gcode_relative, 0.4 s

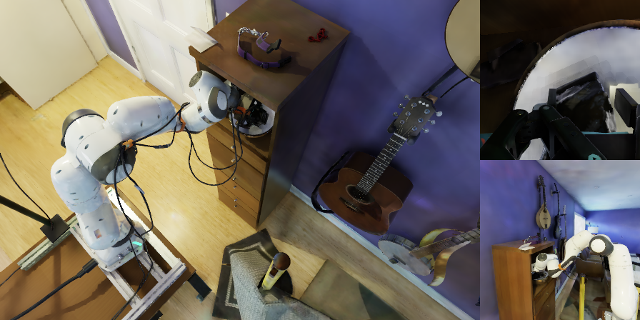R 688 -114 282, 50 -45 -74, -87 -21 -45, 61. Camera 108 -554 1327, 33 31 -89, 69 -72 0

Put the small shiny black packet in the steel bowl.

G91 G1 X0.4 Y0.0 Z0.1 A0.0 B0.0 C0.0 S22.4
